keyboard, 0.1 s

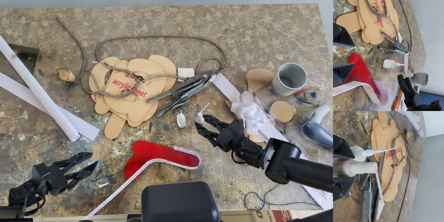R 114 1083 357, -67 41 62, 69 5 72, 32. L -268 992 190, 69 47 55, 62 0 -78, 29. Camera 1168, -1 94 35, 100 1 0

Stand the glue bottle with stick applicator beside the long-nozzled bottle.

R> f1 w2 i2 q1 j1 x32
